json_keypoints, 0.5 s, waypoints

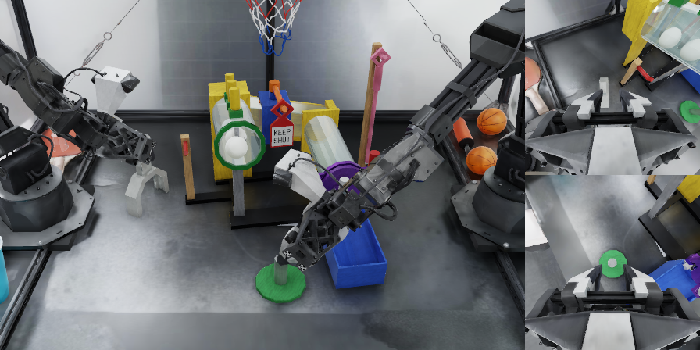R -163 -27 89, 25 52 -81, 89 -45 -1, 45. L 46 252 141, 60 -36 -72, -47 -88 5, 36. Camera -830 7 729, 81 1 -59, 1 -100 0
{"right": {"points": [-193.9, -89.7, 186.9, -192.6, -12.4, 89.5, -134.3, -41.8, 88.8]}, "left": {"points": [-26.2, 294.6, 227.1, 32.6, 227.2, 142.4, 58.5, 276.3, 139.5]}}

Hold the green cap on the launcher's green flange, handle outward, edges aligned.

{"right": {"points": [-195.2, -89.0, 181.5, -193.6, -12.7, 83.3, -135.2, -42.1, 83.1]}, "left": {"points": [-21.9, 297.9, 219.6, 40.1, 233.2, 135.0, 65.5, 283.5, 133.9]}}
